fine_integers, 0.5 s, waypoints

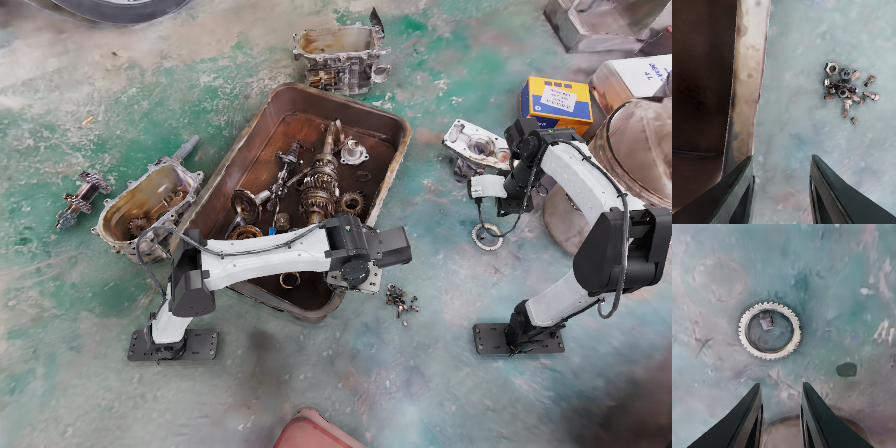R 284 -380 130, 1 0 -100, 100 -8 1, 26. L 100 -25 150, 11 -11 -99, -23 -97 9, 37. Camera -170 23 928, 47 0 -88, -2 -100 0
28422,-37963,12981,23073,21227,140,2605,10018,-2516,15028,30170,-3455,1810,3667

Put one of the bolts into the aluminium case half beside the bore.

28274,-37973,12670,23155,21303,-80,2468,6634,-12000,4922,29834,-3292,464,2488
